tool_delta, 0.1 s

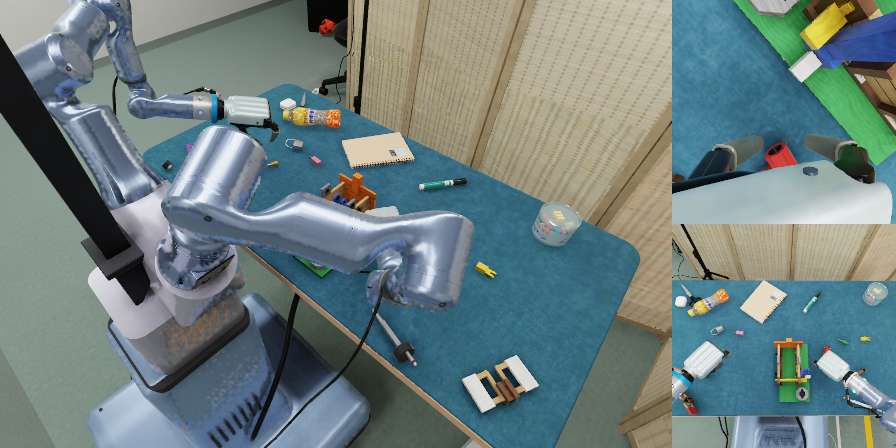R 91 722 602, -8 99 12, -10 -12 99, 35, tips -6 68 134, -4 125 141, -12 86 85, -30 85 81, -49 91 78. L -189 614 870, 29 96 -1, 94 -29 18, 18, tips -8 73 133, -6 117 140, 5 86 86, 23 87 81, 41 93 79. Camera 780, 0 73 68, 100 0 0

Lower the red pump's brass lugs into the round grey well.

R493500497502491482507t500500500i500500500m500500500 L529486484499495483505t500501500i500499500r500500500
